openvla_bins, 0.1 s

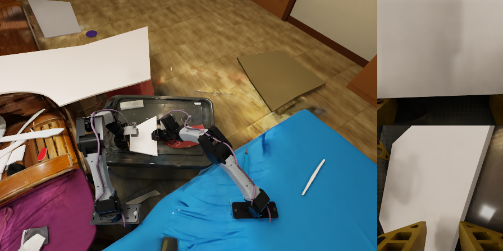R -191 67 1148, -71 19 68, 70 5 72, 30. L -356 83 1146, 24 51 83, 16 82 -55, 85. Camera 1471, 2 -55 -83

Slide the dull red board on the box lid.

129 127 126 126 130 127 81 131 120 118 129 130 127 228
